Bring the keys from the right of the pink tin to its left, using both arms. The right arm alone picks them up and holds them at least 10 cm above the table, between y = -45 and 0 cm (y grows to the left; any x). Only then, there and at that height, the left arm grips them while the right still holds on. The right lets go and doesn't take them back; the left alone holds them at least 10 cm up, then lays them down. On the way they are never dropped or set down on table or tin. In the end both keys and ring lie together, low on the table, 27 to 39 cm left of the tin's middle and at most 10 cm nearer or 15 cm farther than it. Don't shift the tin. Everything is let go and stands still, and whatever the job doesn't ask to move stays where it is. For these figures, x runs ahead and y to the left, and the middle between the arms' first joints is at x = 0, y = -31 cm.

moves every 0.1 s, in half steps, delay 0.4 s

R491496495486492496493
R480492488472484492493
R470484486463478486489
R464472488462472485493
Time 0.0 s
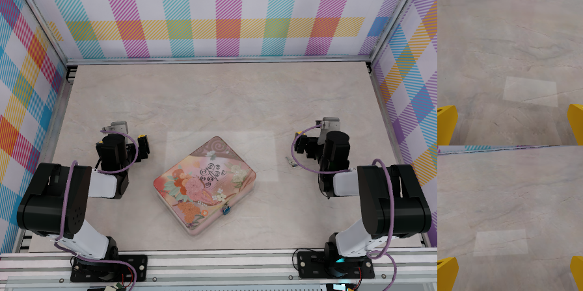C560 R575721387502545589600502497094 L424724386489548587599499514094

R459484479453470484490
R458502467446468485493
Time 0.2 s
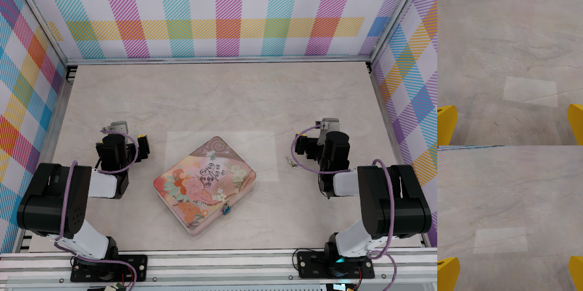C560 R575723386501549587600502497090 L424724386489548587599499514094

R457506460445468483489
R457502457445468483492
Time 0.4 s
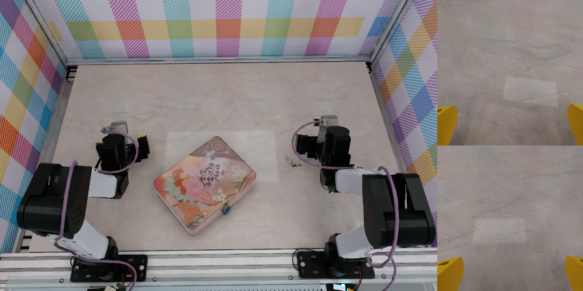C560 R574720386499555584600499501083 L424724386489548587599499514094

R459500456445468483489
R462504456442468483493
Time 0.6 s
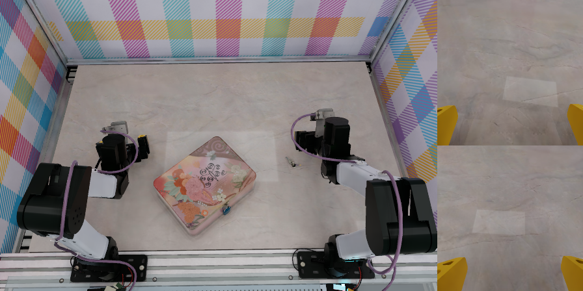C560 R571718386496563578600496508077 L424724386489548587599499514094

R463512452442468483490
R464514447439468483493
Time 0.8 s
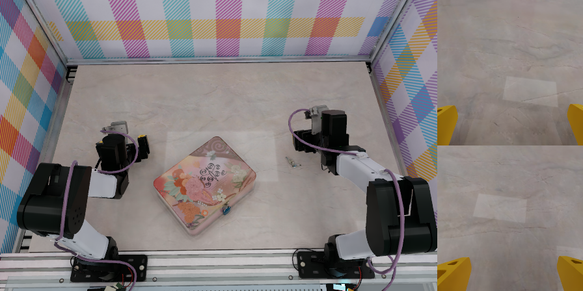C560 R569717385494571570599493515070 L424724386489548587599499514094

R464512444439468483489
R466508445442468483493
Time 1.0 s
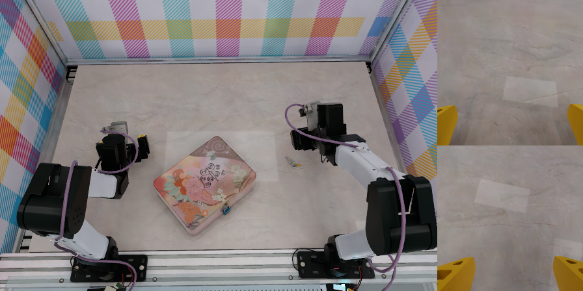C560 R566715384492578562597492523064 L424724386489548587599499514094

R467508444442470483490
R470510442442470483493
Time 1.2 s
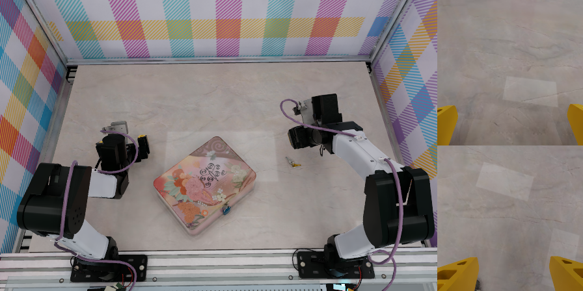C560 R563715383492586551595491530058 L424724386489548587599499514094

R476516442441470481489
R482520440441470481492
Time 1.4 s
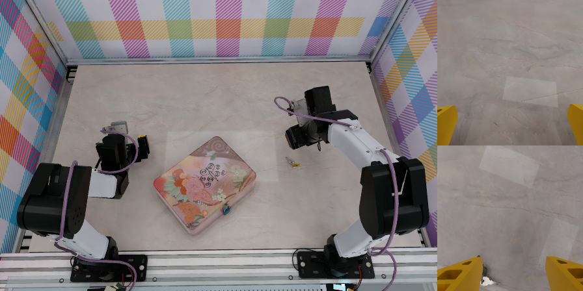C560 R560715381492591540592492538051 L424724386489548587599499514094

R492528447453478484500
R500530453467486488500
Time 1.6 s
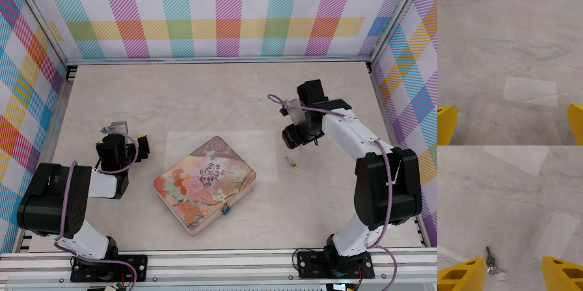C560 R557715380493596529589493545045 L424724386489548587599499514094

R504526463478492492500
R504524473485494494500
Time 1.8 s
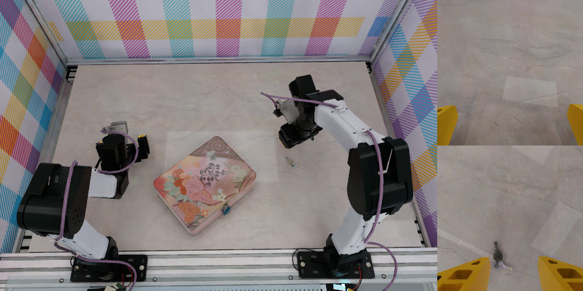C560 R554716379494598518585496552038 L424724386489548587599499514094

R502524475485494494500
R504528476486494496500
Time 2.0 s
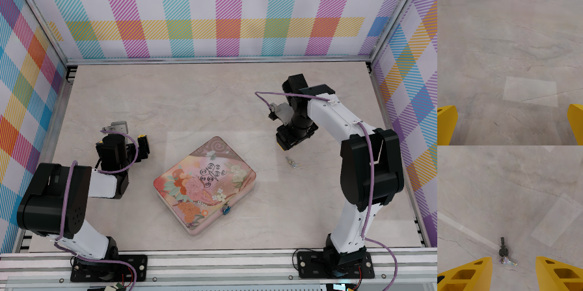C560 R553719377496600508583499556036 L424724386489548587599499514094

R502530477486494496500
R502532480489496496500
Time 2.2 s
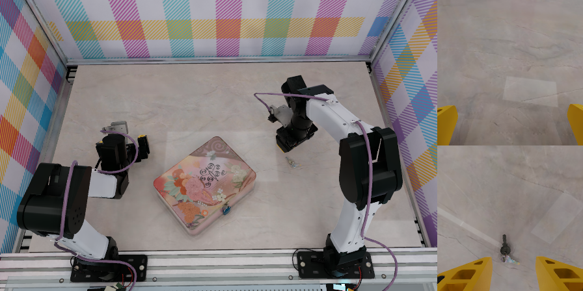C560 R553719376497600506582499557036 L424724386489548587599499514094

R502532483489496496500
R501526486491496495500
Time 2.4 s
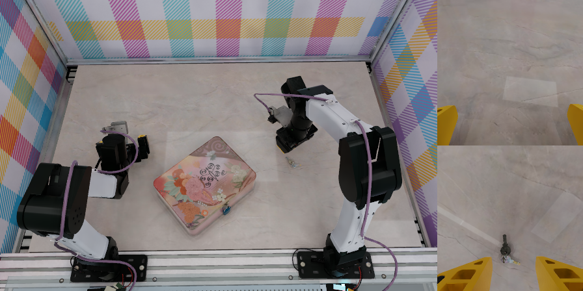C560 R553720376497600505582499557036 L424724386489548587599499514094

R500520487492496496500
R500514487492496496500
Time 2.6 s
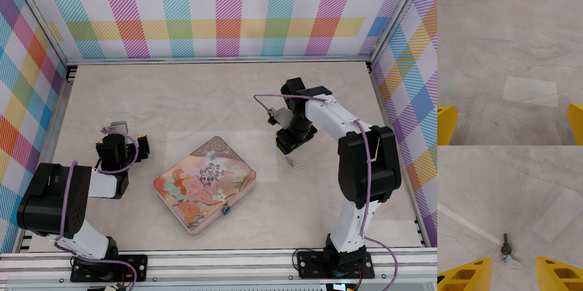C560 R554722375497600504582500557036 L424724386489548587599499514094

R500512484492496496500
R500514484492496496500
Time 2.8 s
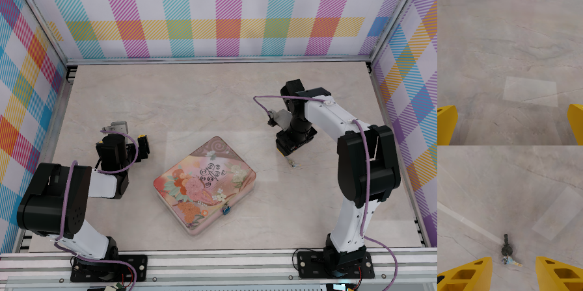C560 R554723375498600503582500558036 L424724386489548587599499514094

R500514484492496496500
R500514484492496496500
